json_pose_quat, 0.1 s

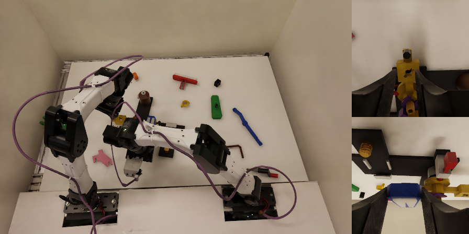R 215 90 106, 23 -8 -97, 19 98 -4, 48. L 341 233 123, 12 47 -87, 97 -24 0, 29. Camera -169 -24 945, 51 -1 -86, -4 -100 -1
{"right": {"position": [0.215, 0.090, 0.106], "rotation": [0.122, 0.092, 0.988, -0.030], "gripper": 0.048}, "left": {"position": [0.341, 0.233, 0.123], "rotation": [0.156, -0.762, -0.596, -0.199], "gripper": 0.029}}

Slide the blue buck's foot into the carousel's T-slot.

{"right": {"position": [0.217, 0.093, 0.117], "rotation": [0.129, 0.089, 0.987, -0.016], "gripper": 0.032}, "left": {"gripper": 0.030}}
